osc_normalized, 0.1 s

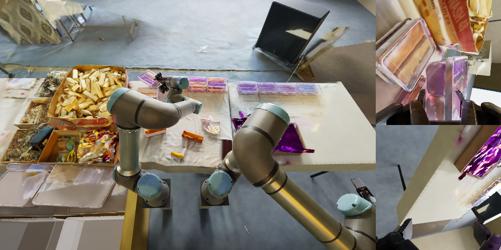R -56 -745 313, 62 -48 -62, 78 50 39, 87. L 726 185 182, 59 61 -52, 35 39 85, 46. Camera -161 1 1050, 51 -3 -86, -3 -100 1

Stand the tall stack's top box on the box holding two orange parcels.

[0.000, 0.000, 0.000, 0.000, 0.000, 0.000, -0.99, 0.001, 0.009, 0.042, 0.020, -0.015, -0.050, 0.81]
